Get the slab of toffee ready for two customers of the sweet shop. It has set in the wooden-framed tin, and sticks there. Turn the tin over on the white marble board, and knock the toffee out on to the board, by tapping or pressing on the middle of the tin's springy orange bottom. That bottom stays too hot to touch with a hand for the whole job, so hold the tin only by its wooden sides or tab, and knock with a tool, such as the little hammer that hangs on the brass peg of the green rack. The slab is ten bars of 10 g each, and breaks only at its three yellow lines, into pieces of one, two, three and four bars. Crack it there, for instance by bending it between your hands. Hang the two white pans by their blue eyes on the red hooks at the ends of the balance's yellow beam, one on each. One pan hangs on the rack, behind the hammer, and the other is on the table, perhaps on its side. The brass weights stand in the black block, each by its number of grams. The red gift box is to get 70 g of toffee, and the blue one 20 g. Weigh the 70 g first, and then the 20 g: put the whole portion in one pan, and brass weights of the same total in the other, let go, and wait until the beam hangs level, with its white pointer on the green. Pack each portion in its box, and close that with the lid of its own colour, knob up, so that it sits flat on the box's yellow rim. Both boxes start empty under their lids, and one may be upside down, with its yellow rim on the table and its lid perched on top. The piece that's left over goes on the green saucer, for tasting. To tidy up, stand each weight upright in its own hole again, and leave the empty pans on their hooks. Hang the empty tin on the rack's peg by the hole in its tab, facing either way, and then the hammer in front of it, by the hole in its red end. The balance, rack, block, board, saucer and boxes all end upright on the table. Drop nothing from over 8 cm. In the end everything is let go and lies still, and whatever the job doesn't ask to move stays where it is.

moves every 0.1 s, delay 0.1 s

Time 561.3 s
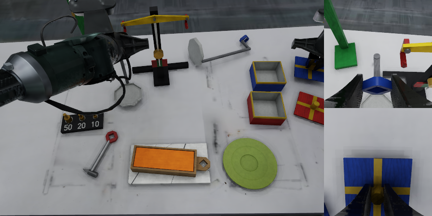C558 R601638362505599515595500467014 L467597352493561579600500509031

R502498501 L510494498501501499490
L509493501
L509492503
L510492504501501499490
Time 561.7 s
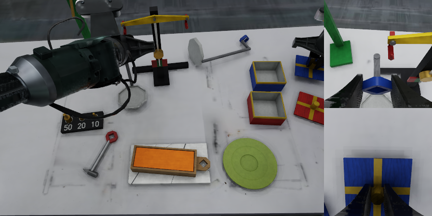C558 R602638363506599516594500467014 L470598350494562578600500507031

L510493505
L510493505
L508493504
L505493503
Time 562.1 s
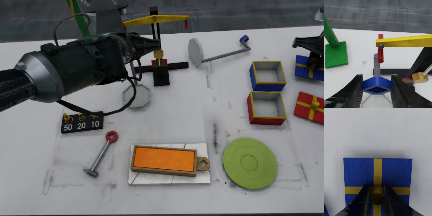C558 R602638363506599515594500467014 L473597351496562578600500506031

L502493502
L501493502
L501493502
L501493502
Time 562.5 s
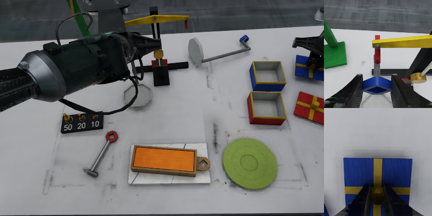C558 R602638363506599515594500467014 L474597351496562578600500506031

L501494501
L501497500
hold
hold
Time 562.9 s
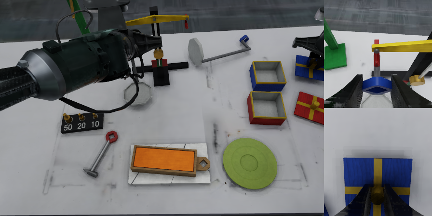C558 R602638363506599516594500467014 L474596352495561579600499506031

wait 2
R500504500 L499497505501501500490
R500509500 L497496510502501500490
R500512501 L498496514
R500514501 L497498515
R500513500500500501490 L499500515
R499510499 L500501513
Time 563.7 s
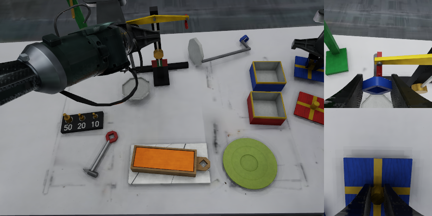C558 R602640363506599516594500467014 L473594355494560580600500507031

R499507499 L501502510
R499506500 L501501509
R499505500 L501501510
R499505500 L501501509
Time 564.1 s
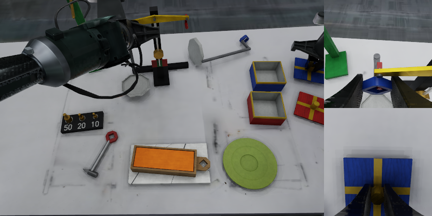C558 R602641363506598516594500467014 L473595358494560580600500507031

R499504500500500500521 L501501508
R499502500500500500521 L501501507
R499501500500500500515 L501500505
L501500504
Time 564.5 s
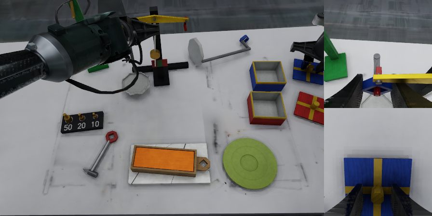C558 R602642363505598517594500467032 L473595360494560580600501507031

L501500503
L501500503
L501500503
L501500503
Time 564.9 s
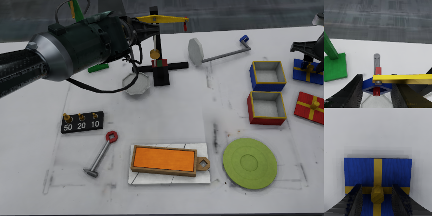C558 R602642363505598517594500467033 L473595360495561579600500506031

L500499502
hold
hold
hold
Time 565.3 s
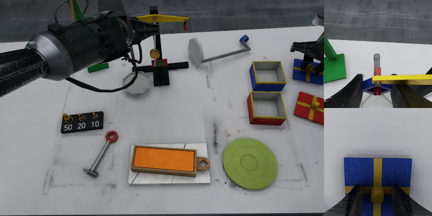C558 R602642363505598516594500467033 L473595361496560580600500506031

L500500500
L500501500
R500490497 L501503500
R499479495 L502506499
R489472496500505504500 L502509499
R480467499500510509500 L501512498
R469472504500515513500 L501512495501501501490
